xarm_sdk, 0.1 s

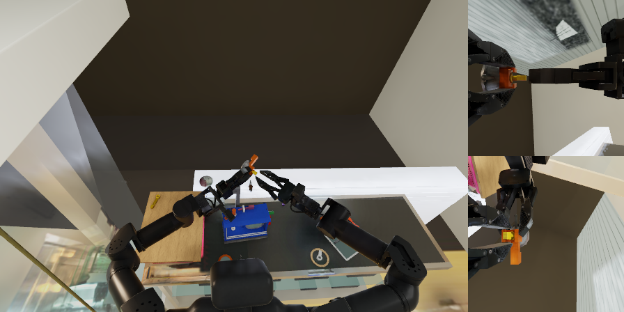R 541 -124 383, 65 76 3, 71 -63 32, 27. L 570 -78 378, 51 -81 30, 27 -18 -95, 38. Camera -85 24 1179, 68 -4 -73, -3 -100 2
right.set_servo_cartesian([541.3, -124.1, 382.9, 85.3, -71.2, 143.5])
right.set_gripper_position(222)
left.set_servo_cartesian([569.7, -78.1, 378.0, -72.5, 7.3, -145.6])
left.set_gripper_position(312)

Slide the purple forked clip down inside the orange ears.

right.set_servo_cartesian([533.3, -142.1, 372.5, 89.5, -73.1, 136.7])
right.set_gripper_position(232)
left.set_servo_cartesian([569.8, -77.9, 377.9, -72.6, 7.3, -145.6])
left.set_gripper_position(4)
